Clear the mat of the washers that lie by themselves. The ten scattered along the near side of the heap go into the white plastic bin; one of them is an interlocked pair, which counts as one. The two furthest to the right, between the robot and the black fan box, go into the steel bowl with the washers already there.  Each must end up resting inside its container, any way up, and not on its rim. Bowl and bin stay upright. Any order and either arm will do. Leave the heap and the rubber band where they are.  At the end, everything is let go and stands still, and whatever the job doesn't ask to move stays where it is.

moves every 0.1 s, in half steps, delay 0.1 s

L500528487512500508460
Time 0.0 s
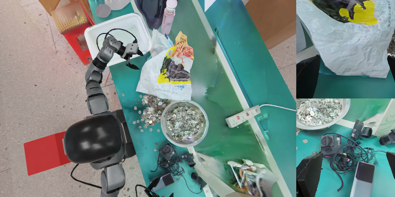C580 R522672183561559552565501424080e459666164 L493679334576561477476493403080e432666309

L500554477524498517460
L474576442531512532463
L449582418533526544482e437488467
L428582404530538547493e427472465
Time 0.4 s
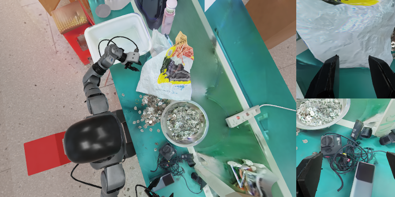C580 R522672183561559552565501424080e459666164 L489690328565574482473501404032e427668305

L421576401525544543500
L417566405518548534500
L411564411514546531500
L418552422509542522500
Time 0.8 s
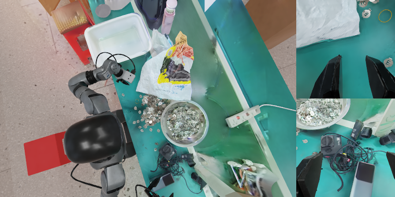C580 R522672183561559552565501424080e459666164 L474704310538590480449502414028e415662298

L426542433507536517500
L447534453504526508500
L461528467501516504500
L479518482500508500500
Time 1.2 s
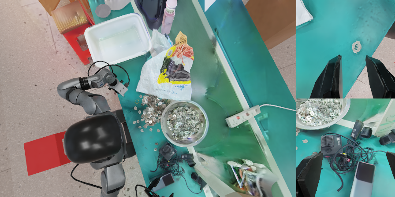C580 R522672183561559552565501424080e459666164 L461711300525594477434499425028e408657291

L486510491
L493506495
L493504495
L492504497
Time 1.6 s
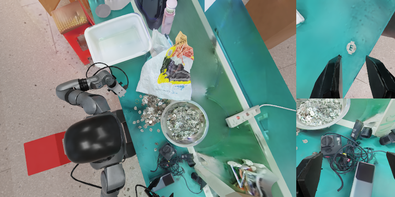C580 R522672183561559552565501424080e459666164 L460713299525594477432500427028e407657289

L492504497
L494502498
L496502499
hold
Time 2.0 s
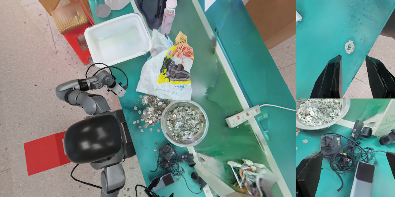C580 R522672183561559552565501424080e459666164 L460713298525594477432499427028e407657289

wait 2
L501506498
L503512497
L505514498
L506510500
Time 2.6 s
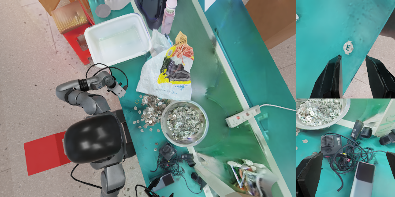C580 R522672183561559552565501424080e459666164 L460714298524594476432499427028e407657289

L504512499
L506514500
L507516498
L506512500
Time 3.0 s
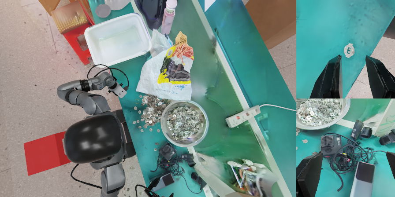C580 R522672183561559552565501424080e459666164 L460717298524594476432499427028e407658289

L504512499
L506512500
L507514498
L506510500
